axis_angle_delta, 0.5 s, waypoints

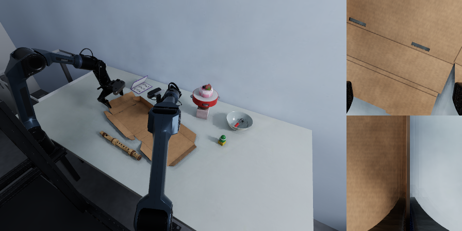R 470 29 22, 14 55 -82, 96 -26 -1, 2. L 386 251 72, 19 -7 -98, -98 -6 -19, 99. Camera -109 -429 657, 63 39 -67, 52 -85 0

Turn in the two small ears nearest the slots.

right position: 0.0 0.0 0.0; rotation: 0.88 -0.39 -0.26 0.1; gripper: 0.0
left position: -4.0 1.7 -1.6; rotation: 0.29 0.22 -0.93 15.7; gripper: 10.0
